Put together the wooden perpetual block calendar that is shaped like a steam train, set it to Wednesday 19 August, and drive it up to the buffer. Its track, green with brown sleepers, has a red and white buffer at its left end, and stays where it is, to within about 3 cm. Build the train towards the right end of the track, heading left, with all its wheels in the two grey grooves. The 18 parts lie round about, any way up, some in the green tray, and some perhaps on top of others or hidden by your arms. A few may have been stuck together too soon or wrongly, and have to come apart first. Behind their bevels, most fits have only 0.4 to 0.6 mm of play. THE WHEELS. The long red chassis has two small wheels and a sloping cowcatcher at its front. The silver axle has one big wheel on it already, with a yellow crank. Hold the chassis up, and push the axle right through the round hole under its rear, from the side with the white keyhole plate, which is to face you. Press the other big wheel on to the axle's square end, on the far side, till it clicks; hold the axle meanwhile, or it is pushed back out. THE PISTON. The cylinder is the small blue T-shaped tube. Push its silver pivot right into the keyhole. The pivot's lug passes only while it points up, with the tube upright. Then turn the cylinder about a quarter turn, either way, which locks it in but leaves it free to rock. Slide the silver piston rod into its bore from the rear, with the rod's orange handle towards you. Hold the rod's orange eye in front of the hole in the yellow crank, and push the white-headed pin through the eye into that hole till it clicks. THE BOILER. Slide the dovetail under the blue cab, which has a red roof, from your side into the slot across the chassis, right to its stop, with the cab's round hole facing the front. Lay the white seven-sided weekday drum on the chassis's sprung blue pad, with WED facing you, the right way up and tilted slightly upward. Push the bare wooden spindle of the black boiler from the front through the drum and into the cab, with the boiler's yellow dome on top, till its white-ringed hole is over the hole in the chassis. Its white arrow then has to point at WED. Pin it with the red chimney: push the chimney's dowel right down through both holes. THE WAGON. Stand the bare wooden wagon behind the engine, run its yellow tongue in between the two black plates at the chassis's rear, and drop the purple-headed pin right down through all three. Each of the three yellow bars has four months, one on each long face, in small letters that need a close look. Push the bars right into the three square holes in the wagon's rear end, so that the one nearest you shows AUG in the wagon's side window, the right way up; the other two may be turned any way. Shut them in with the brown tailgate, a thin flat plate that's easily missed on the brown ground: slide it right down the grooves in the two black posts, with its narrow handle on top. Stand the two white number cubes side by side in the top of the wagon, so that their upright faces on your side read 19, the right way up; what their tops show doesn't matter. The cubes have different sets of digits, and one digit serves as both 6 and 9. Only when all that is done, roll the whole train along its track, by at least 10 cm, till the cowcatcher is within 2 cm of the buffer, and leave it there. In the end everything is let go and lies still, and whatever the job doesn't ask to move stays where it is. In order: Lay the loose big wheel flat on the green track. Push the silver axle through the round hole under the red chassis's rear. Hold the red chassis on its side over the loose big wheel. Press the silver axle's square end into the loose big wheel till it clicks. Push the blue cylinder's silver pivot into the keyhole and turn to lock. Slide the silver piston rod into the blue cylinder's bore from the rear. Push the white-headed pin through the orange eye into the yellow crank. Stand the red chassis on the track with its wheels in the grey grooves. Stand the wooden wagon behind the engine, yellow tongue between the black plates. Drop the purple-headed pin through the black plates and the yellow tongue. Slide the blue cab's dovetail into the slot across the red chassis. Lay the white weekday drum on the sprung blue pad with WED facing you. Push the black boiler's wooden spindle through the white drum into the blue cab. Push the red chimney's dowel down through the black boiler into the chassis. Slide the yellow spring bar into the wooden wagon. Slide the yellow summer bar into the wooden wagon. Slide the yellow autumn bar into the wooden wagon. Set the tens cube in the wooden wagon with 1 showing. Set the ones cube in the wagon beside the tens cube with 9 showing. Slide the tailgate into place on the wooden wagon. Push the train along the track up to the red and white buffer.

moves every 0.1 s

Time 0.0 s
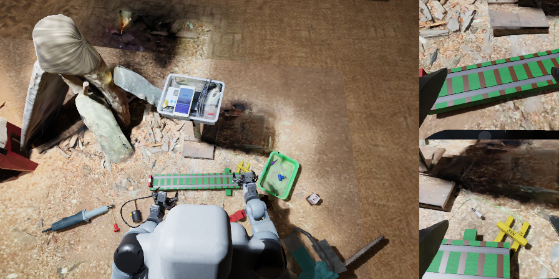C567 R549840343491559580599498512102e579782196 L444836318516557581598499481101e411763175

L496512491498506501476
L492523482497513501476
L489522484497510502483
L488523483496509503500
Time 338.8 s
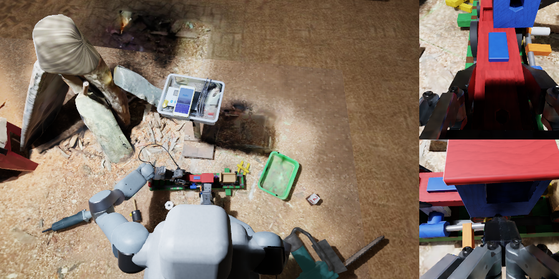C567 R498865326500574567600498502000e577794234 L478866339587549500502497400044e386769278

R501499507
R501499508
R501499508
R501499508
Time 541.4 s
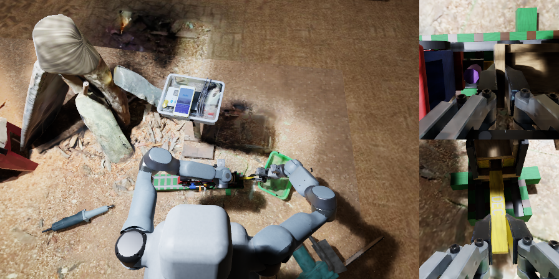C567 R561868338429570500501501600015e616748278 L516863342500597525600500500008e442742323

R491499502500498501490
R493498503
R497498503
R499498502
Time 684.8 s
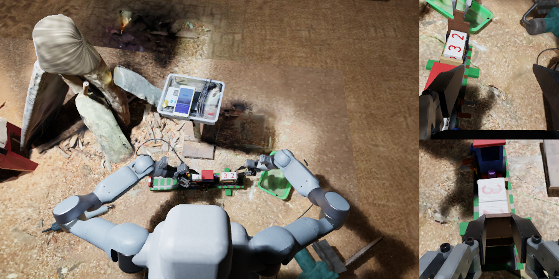C567 R542843341429571498500503600026e622743271 L489813324586550490507469405071e366747268

R501502498
R501502498
R500502499501500500490
R500502499
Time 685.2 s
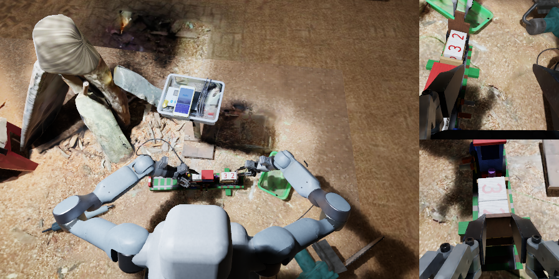C567 R542844340430571499500501600026e622743270 L489813324586550490507469405071e366747268

R501502498501500500490
R501501499
hold
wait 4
R500503499
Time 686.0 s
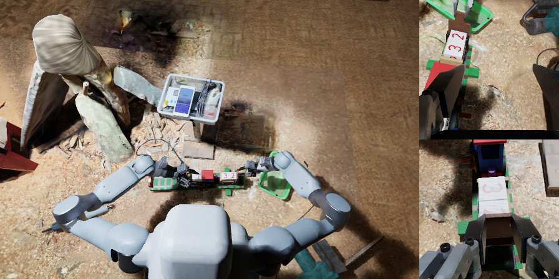C567 R542844340429571499500501600026e622743269 L489813324586550490507469405071e366747268

R500505499
R500505500
R500506500
R500506500
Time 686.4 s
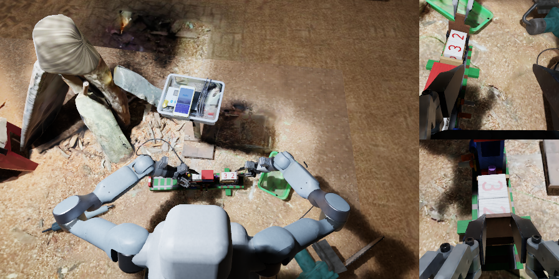C567 R542846340429571499500500600026e622744270 L489813324586550490507469405071e366747268

R500506500
R500505500
R500505500
R500505500
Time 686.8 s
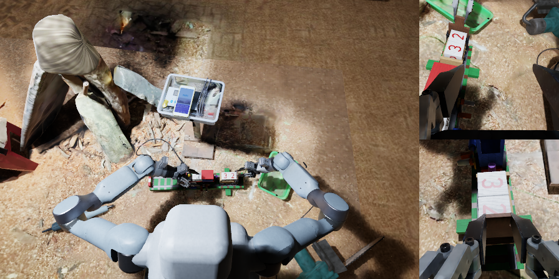C567 R542847340429571499500500600026e621744270 L489813324586550490507469405071e366747268

R500506500
R500506500
R500506500
R500505500
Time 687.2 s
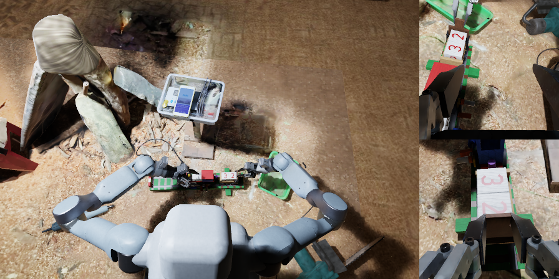C567 R542849340429571499500500600026e621745270 L489813324586550490507469405071e366747268

R500505500
R500506500
R500506500
R500504500
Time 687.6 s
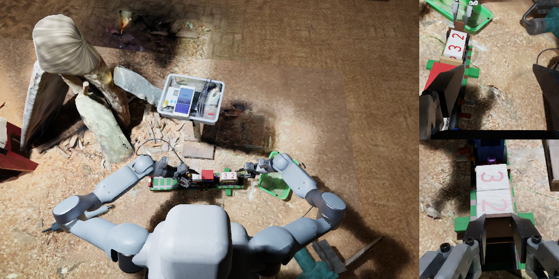C567 R542851340429571499500500600026e620746271 L489813324586550490507469405071e366747268

hold
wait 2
R500500500500500500514
R500500500500500500510
R500500500500500500508
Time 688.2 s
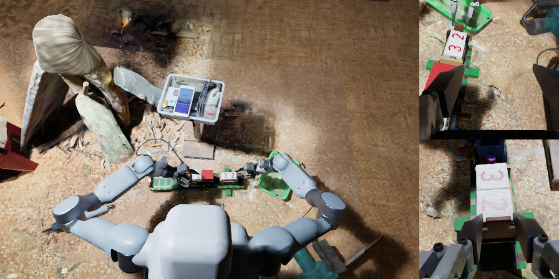C567 R542851340430571499500501600034e620746271 L489813324586550490507469405071e366747268

hold
hold
hold
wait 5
R508491501 L498508492503493500530
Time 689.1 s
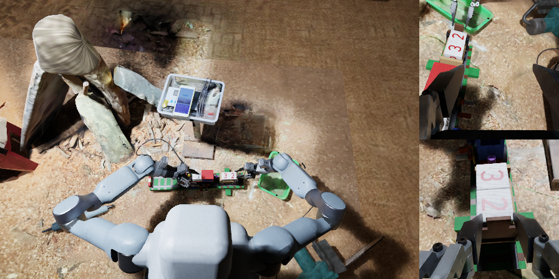C567 R543851339430571499500501600034e620746270 L489813325586550493509471405075e365746267

R515482501 L497516485506486501530
R517474503501501500500 L497522472504484502521
R512471504501502501500 L500519470504484501506
R504496502502504503466 L499519471504485501500
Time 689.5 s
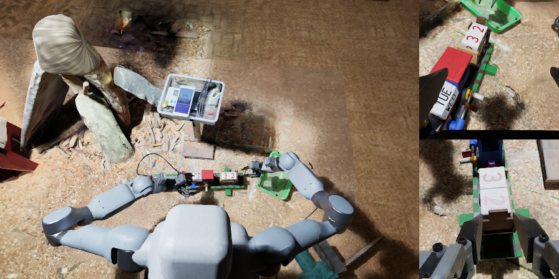C567 R548843340429570502502500600029e623742267 L486821319584552519533480408100e360742256

R499522501502505505466 L499519472504486501500
R498527495500504504478 L500513479502491500500
R500527497500503502500 L499514478502490500500
R500529501501503502500 L496517481505486502500
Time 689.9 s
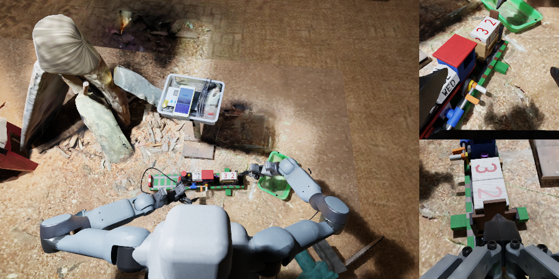C567 R547853340425566507507497600000e622747267 L485827313578550538550488414100e359741250

R499534498500503502500 L498522470504485501500
R501534497 L500520472504484500500
R502520499 L500514480501491500500
R501516500500501500500e492514499 L500513482500492501500
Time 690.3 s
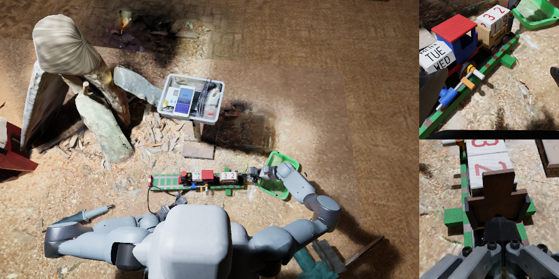C567 R547863340425565509509498600000e617753269 L483833306569548554565493424100e361746245

R501517501500502501500e491515499 L497512488503490501500
R499519499 L500514481502491500500e509520482
R500512501 L498511488501494501500e506512486
R501504501 L497509492501494501500
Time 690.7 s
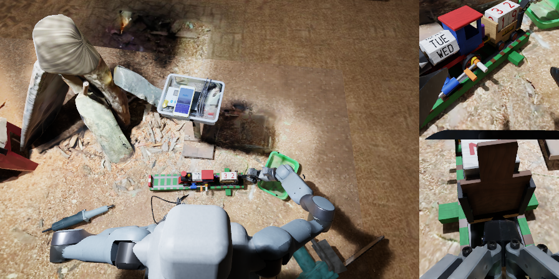C567 R547869340424564510511498599000e615757269 L483837301562547563573497432100e364752240

L497507494502494501500
L499508490501495500500
L499508491501496500500
L498508492501496501500
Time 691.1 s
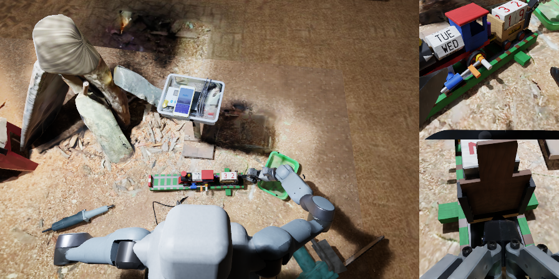C567 R547869340424565510511498599000e615757269 L482839299557545569577499437100e366756238

L498507492501495501500
L499507492500496500500
L500505494
L499503497
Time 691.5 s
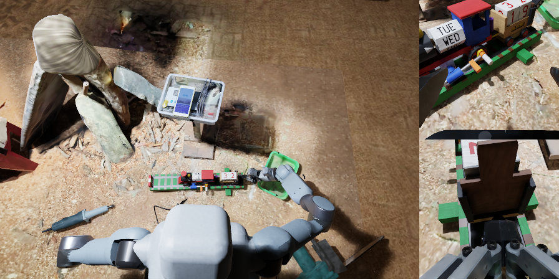C567 R547869339424565510511498599000e615757269 L482841297554545571580499440100e367759236

hold
hold
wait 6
R497501500
R494502499
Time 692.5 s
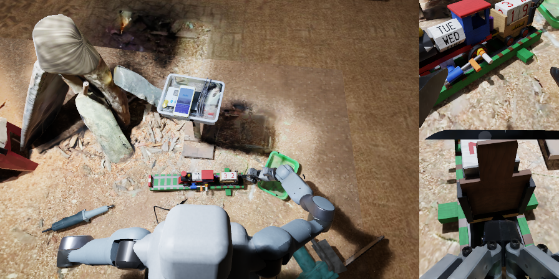C567 R547869340424565510511498599000e615757269 L482841297554545571580499440100e367759236

R493502499
R493502498
R493502499
R493502498
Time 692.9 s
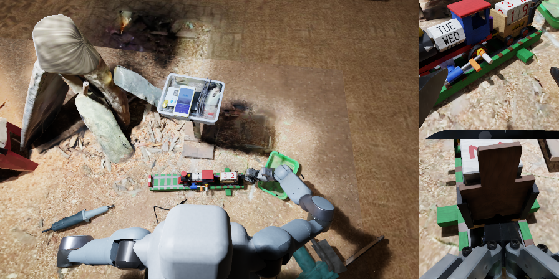C567 R545869340424564510511498599000e614758269 L482841297554545571580499440100e367759236

R492501498
R493501498
R493501498
R492501498
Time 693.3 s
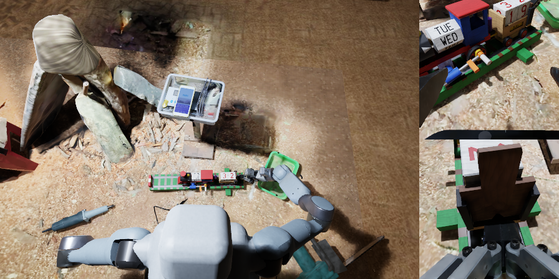C567 R543869340424565510511498599000e614758269 L482841297554545571580499440100e367759236

R492501498
R491501498
R490501498
R490501498
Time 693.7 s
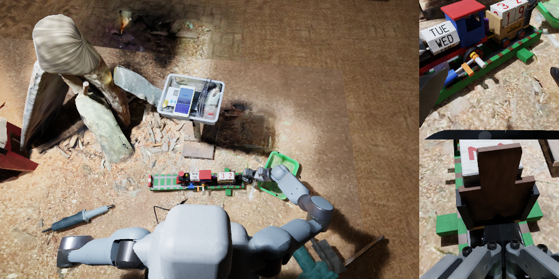C567 R540869340424565510511498599000e614758270 L482841297554545571580499440100e367759236

R490501498
R491501498
R492501498
R491501498
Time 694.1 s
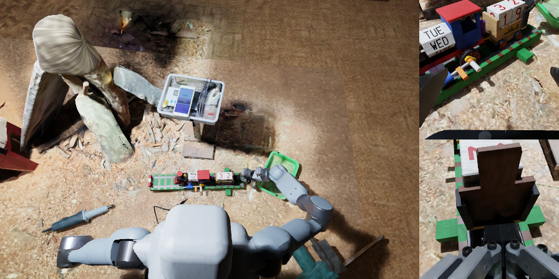C567 R538869340424565510511498599000e614759270 L482841297554545571580499440100e367759236

R490501498
R490501498
R491500498
R491500498
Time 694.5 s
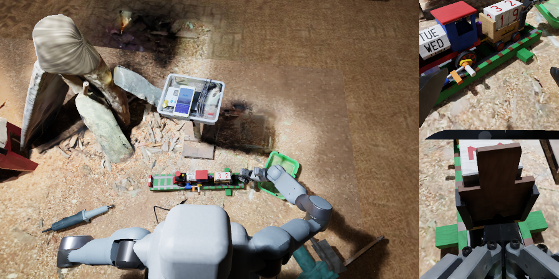C567 R535869340424565510511498599000e613759270 L482841297554545571580499440100e367759236

R491501498
R490501498
R490501498
R491501498
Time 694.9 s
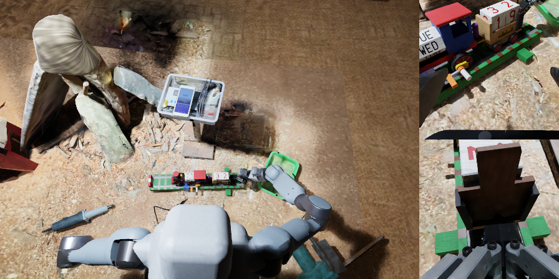C567 R532869339424565510511498599000e613760270 L482841297554545571580499440100e367759236

R491500498
R491500498
R491501498
R490501498
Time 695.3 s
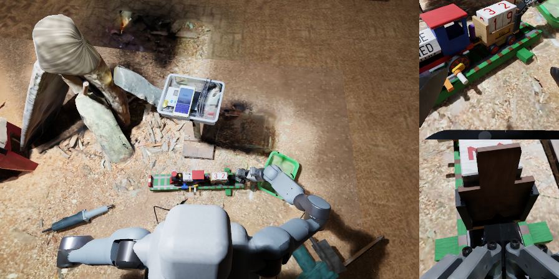C567 R530869339424565510511498599000e612760271 L482841297554545571580499440100e367759236

R490501498
R492500498
R491500498
R491501498
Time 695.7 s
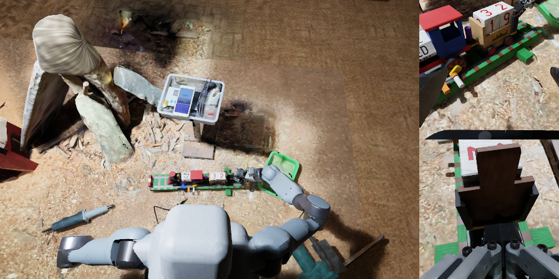C567 R527869339424565510511498599000e612760271 L482841297554545571580499440100e367759236

R491501498
R491501498
R491501498
R491500498e498505497
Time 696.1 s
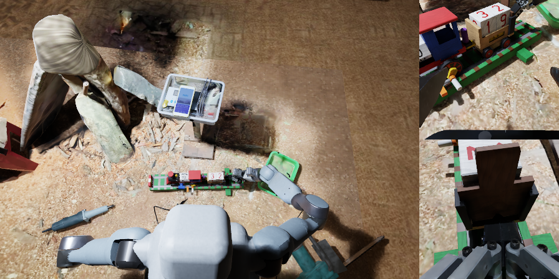C567 R525870339424565510511498599000e611761271 L482841297554545571580499440100e367759236

R491500498e497505497
R490500499
R490500499
R490499499
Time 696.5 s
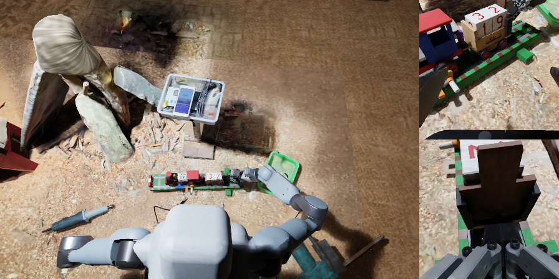C567 R522870339424565510511498599000e610762271 L482841297554545571580499440100e367759236

R491499500
R491500500
R491500500
R491500499
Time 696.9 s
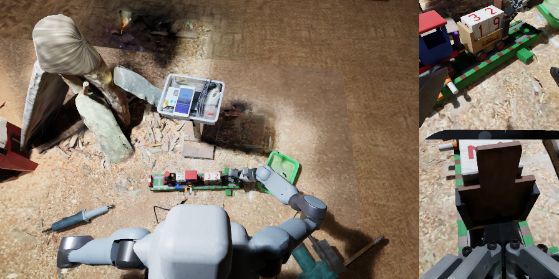C567 R519870339424565510511498599000e609763271 L482841297554545571580499440100e367759236

R492500499
R491500499
R490500499
R490500498
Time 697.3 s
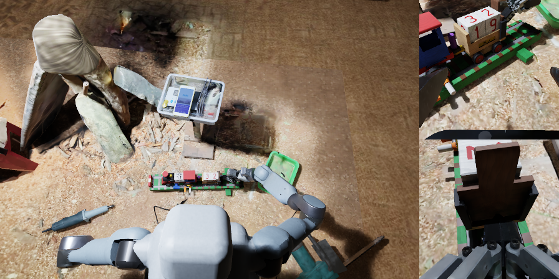C567 R517870339424565510511498599000e609764272 L482841297554545571580499440100e367759236

R491500498
R491500498
R491500498
R491500498
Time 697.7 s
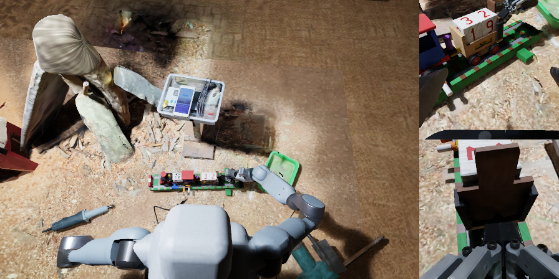C567 R514869339424565510511498599000e608764272 L482841297554545571580499440100e367759236

R490500498
R491501498
R491501498
R491501498
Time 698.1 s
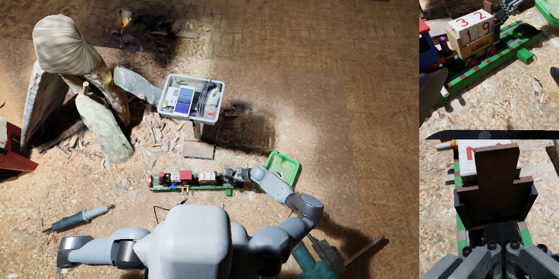C567 R512869339424565510511498599000e607765273 L482841297554545571580499440100e367759236

R491500498
R491500498
R490500498
R493501498
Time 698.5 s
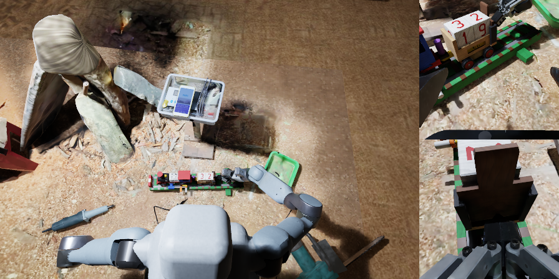C567 R509869339424565510511498599000e606765273 L482841297554545571580499440100e367759236

R493500498
R494501499
R493501499
R493500498
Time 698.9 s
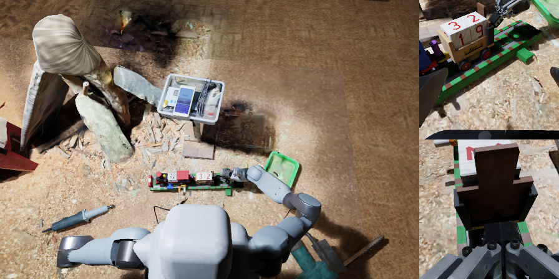C567 R507869339424564510511498599000e606766274 L482841297554545571580499440100e367759236

R494500499
R493500499
R492501498
R493500498
